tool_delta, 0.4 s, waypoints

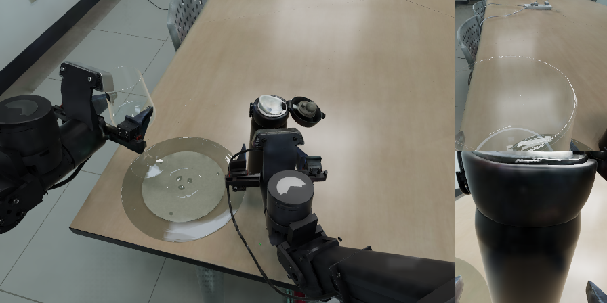R 79 469 376, -4 18 98, 100 0 5, 87. L -164 369 391, 43 20 88, 90 1 -44, 72. Camera 593, 0 78 62, 100 0 0

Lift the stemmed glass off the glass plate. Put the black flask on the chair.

R498499531493498501497 L500500500500500500482
